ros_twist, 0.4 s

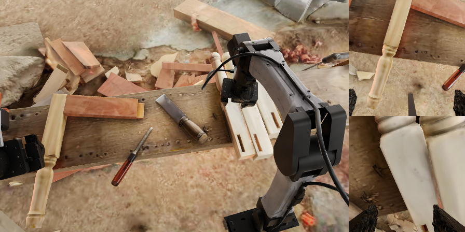R 352 -271 105, -2 0 -100, -40 -92 1, 55. L 272 293 297, 45 1 -89, 1 -100 0, 94. Camera 49 10 799, 41 -11 -91, -26 -97 0

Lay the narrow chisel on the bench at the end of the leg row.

right_twist: {linear: {x: -0.046, y: 0.290, z: -0.014}, angular: {x: -0.06, y: -0.07, z: -0.21}}
right_gripper: {position: 0.055}
left_twist: {linear: {x: 0.000, y: 0.000, z: 0.000}, angular: {x: 0.00, y: 0.00, z: 0.00}}
left_gripper: {position: 0.094}
